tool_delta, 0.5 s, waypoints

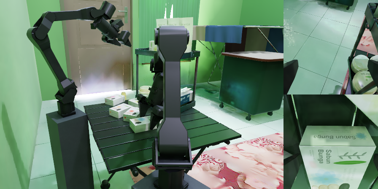R 20 349 716, -32 94 -13, 40 1 -92, 86. L -95 76 1095, 58 60 55, 69 -1 -72, 85. Camera 373, 0 31 95, 100 0 0

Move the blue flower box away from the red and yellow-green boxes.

R500501500500499500475 L500500500500500500500
